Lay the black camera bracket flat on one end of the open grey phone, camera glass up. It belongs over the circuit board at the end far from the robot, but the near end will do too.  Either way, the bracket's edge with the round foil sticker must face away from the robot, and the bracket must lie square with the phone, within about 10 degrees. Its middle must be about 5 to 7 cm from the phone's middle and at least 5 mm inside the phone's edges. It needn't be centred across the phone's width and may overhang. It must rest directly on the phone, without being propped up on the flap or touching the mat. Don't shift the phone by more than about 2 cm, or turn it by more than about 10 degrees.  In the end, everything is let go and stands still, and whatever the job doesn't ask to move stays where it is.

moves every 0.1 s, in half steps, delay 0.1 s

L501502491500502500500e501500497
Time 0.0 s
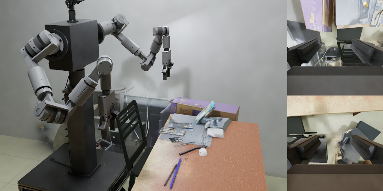C520 R460667564501600502468502405074e411633545 L541667784502600497465498406074e513637825

L503510471497506503500e504498492
L501518438495514504500e506496481
L499528407493522505500e511494471
L494536383490528508500e514492461
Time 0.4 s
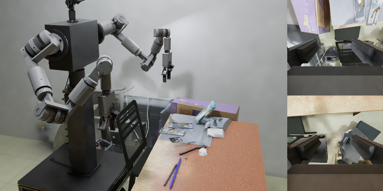C520 R460667564501600502468502405074e411633545 L540670775500600495458495409074e514636822

L487542362488530508500e517488452
L480550350488532508500e517484445
L475558341487534507500e518482436
L472562338489532504500e516478431
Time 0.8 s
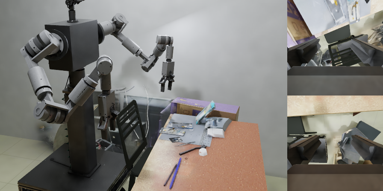C520 R460667564501600502468502405074e411633545 L536682740490599487435484426074e518633809

L471568342490530501500e514474427
L476572349489528500500e512472426
L486574360488526496500e509470429
L497574374488524491500e506468428
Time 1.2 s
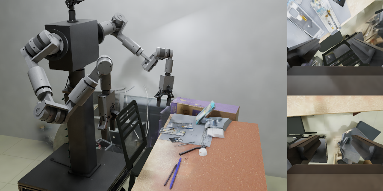C520 R460667564501600502468502405074e411633545 L530696711487598482422479442074e520628795

L513568387489520487500e502468429
L530562400490516484500e499468432
L546554414491514480500e497468437
L557540422490514478500e496468442
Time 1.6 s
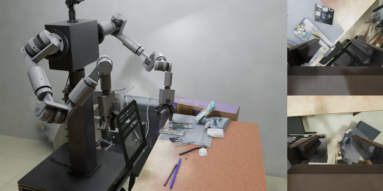C520 R460667564501600502468502405074e411633545 L533710687494597477412483456074e520621781

L563528433492512477500e494472449
L565516443492508477500e493476458
L557506456493508481500e496482470
L545502471495506487500e497486480
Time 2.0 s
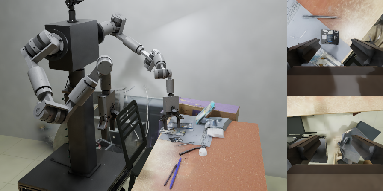C520 R460667564501600502468502405074e411633545 L545716674507595471406496465074e519616771

L531500485495502493500e499494492
L516500496e500498500
L507500502
L505500502
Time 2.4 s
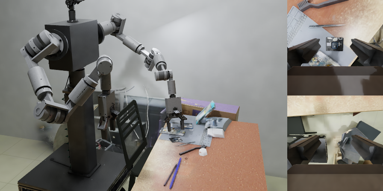C520 R460667564501600502468502405074e411633545 L549716670510594468405499468074e518614768

L507500502
L507500502
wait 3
L500510500
L501518497
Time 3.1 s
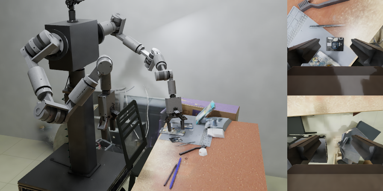C520 R460667564501600502468502405074e411633545 L550716670511594468405500467074e518614767

L501520497500502500500
L499518498
L499516498
L499514498
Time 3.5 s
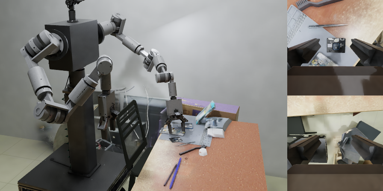C520 R460667564501600502468502405074e411633545 L551719669511594468405500468074e516615766

L499510498
L499510498500502500500
L499510498
L500510500
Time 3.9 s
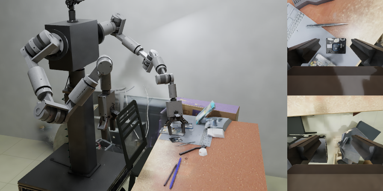C520 R460667564501600502468502405074e411633545 L551722669510594468405500469074e515616764

L500510500
L500508500
L500508500
L500506500
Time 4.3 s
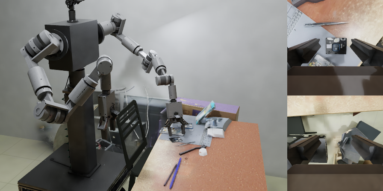C520 R460667564501600502468502405074e411633545 L551724669510594468405500469074e514617763

L500506500
L500506500
L498506501
L500504500
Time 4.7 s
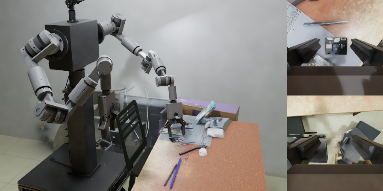C520 R460667564501600502468502405074e411633545 L551725669510594468405500469074e513618763

L502504499
L500506500
L500504500
L500504500
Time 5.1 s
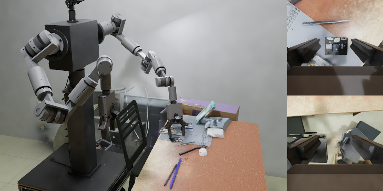C520 R460667564501600502468502405074e411633545 L551726669510594468405500469074e512618762

L500504500
L500506500
L500506500
hold
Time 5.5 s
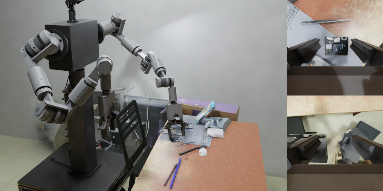C520 R460667564501600502468502405074e411633545 L551727669510594468405500469074e511618762

hold
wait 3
L498504501
L496506501
L496506501
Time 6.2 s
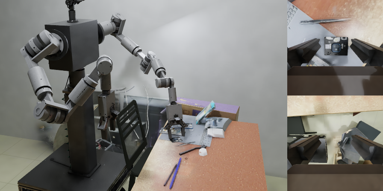C520 R460667564501600502468502405074e411633545 L550728669510594468405500469074e511619762

L498506501
L498506501
L498506501
L498504501
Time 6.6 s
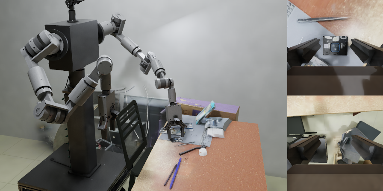C520 R460667564501600502468502405074e411633545 L550729669510594468405499469074e511619761

L500504500
L500504500
L500504500
L500504500
